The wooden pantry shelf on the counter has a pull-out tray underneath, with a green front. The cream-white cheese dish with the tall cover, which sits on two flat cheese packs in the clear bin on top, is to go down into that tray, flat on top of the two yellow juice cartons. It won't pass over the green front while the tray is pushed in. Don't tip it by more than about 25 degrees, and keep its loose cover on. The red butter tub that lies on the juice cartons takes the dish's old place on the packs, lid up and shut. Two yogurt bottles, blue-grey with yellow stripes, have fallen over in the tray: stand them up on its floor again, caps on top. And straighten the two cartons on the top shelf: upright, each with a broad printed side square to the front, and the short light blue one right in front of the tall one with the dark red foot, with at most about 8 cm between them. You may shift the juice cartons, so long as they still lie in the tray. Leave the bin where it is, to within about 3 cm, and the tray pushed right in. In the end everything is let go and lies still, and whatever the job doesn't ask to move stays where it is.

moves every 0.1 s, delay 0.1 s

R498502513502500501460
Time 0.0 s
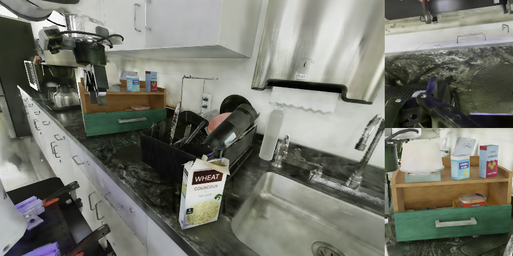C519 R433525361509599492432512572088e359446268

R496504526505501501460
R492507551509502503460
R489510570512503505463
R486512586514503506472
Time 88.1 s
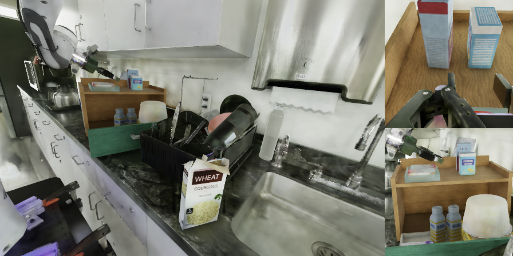C519 R392511483569547556562502422050e395440344

R525500379494504504500
R525498379494505505500
R524506383493505506500
R522514387492506507500
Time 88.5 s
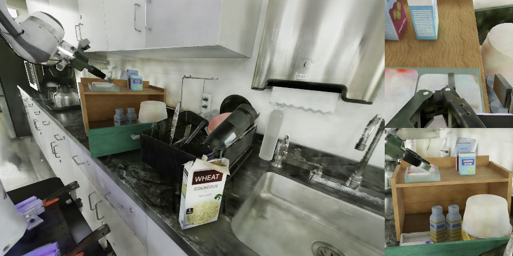C519 R396512454566555551560502420050e382431315

R513533397491504507500
R505548406489502507500
R494564421487500506500
R486575433485500506500
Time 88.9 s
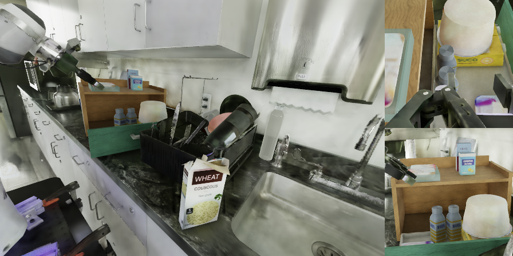C519 R399521427565563543556498417050e373432292

R478580446484499505500e509496507
R472583456483499505500
R476578467485500506500
R481573474486500506500
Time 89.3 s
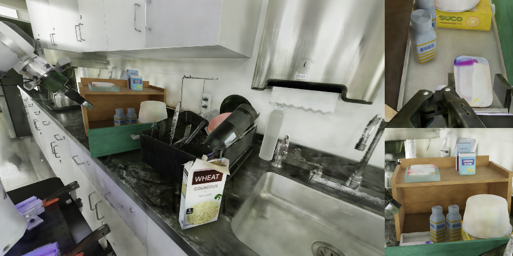C519 R393541411563570535558488419050e374433291

R496558485490501505500
R508544493494501504500
R510528498497501503500
R507518499498501502500
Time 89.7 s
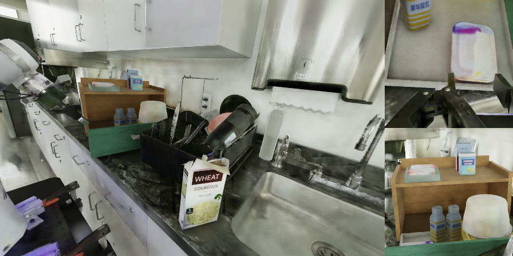C519 R392556407561574529559483421050e377431301

R502510498
R499506498
R499504499
R499504499
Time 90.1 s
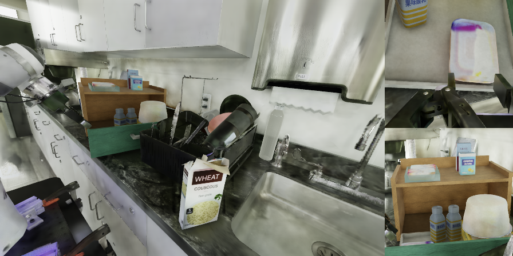C519 R393559407560575528558482421050e378430304

R500504499
R500504499
R501503499
R501502499
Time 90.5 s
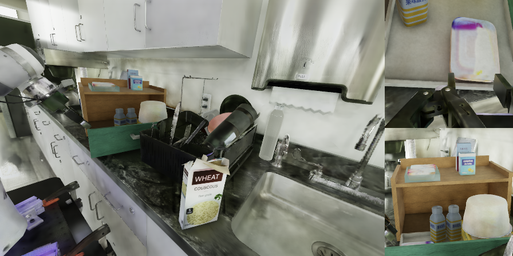C519 R393559407560575527558482421050e378430305

hold
hold
hold
hold
R500500500500500500538
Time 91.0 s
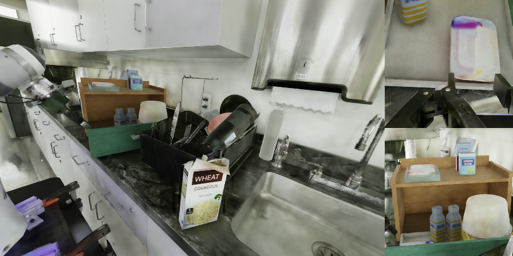C519 R393560406560576527558482421050e378430305

R500500500500500500538
R506505501500500500536
R512511502500500500528
R517517502500500500519
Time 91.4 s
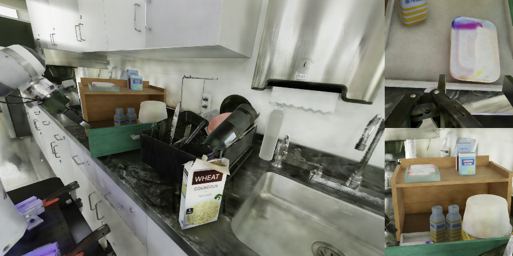C519 R394560407560575528559483421073e378430306

R518521502499501501511
R518522501
R517521502
R515519503
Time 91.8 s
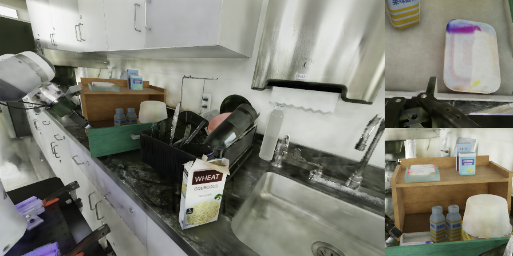C519 R400565407560575528558482421088e380430311

R515517503
R514516504
R514515505
R515515507
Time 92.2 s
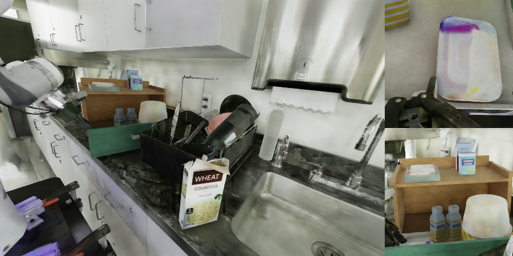C519 R404570407560575528559482421088e384430317

R516515507
R515516509
R514517511
R510513510
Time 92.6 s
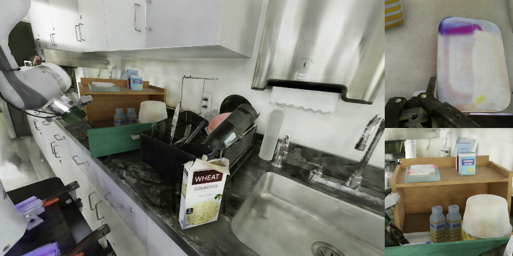C519 R408573408560575528559482421088e387431322

R506508508
R504503506
R504500506
R505498505
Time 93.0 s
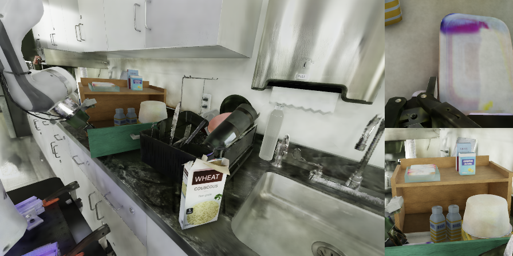C519 R409577409558577527559483421088e391432327

R505498504
R504498503
R502499502
hold
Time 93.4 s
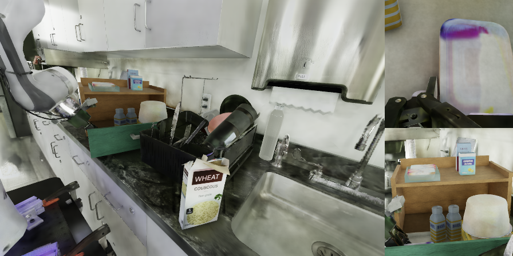C519 R410576410559576527558483420088e391432327

hold
hold
hold
hold
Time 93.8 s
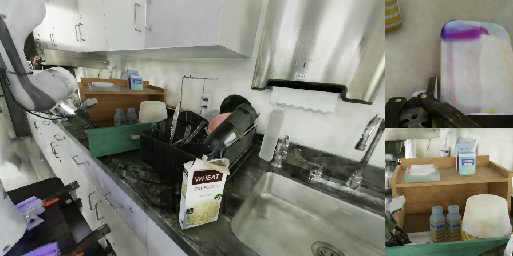C519 R410576410560576527558482420088e392432328

hold
hold
hold
R501500500500500500460
R501499500500500500460
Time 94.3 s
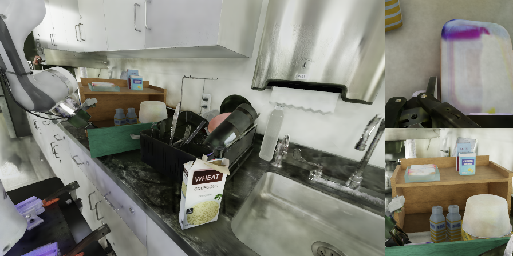C519 R410576410560576527558482421087e392432328

R500500500500500500460
R500500499500500500460
R500487499500500500460
R500475499500500500460
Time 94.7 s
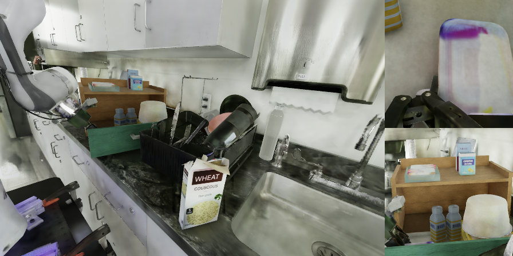C519 R410576410560576527558482420082e392432328

R499450501
R499426504
R499404507502498499490
R499391507504497498490
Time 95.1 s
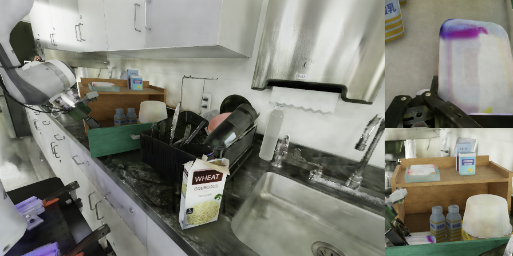C519 R409567411559578522556481419082e386431318

R498386505504497497490
R499387501503497497490
R498391502502498498490
R497395505
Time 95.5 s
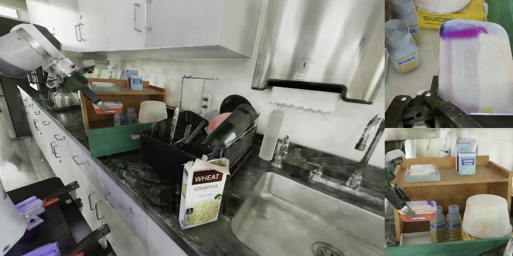C519 R409537415559576525557483419082e377431295

R488408519
R480421534
R468448551
R461472565497499502490
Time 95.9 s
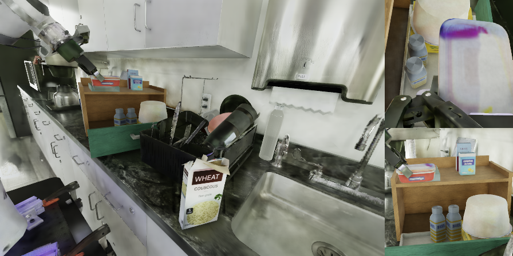C519 R407512419561574528557484419082e376433285

R455494575496500502490
R456505581496501502490
R458508586497502502490
R459508587498502503490
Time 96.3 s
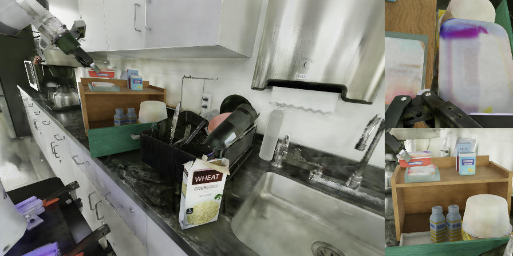C519 R392504437561574529558482421082e380430304

R462507583498503503490
R464506578499503503490
R474514558499503503490
R482522539499502503490
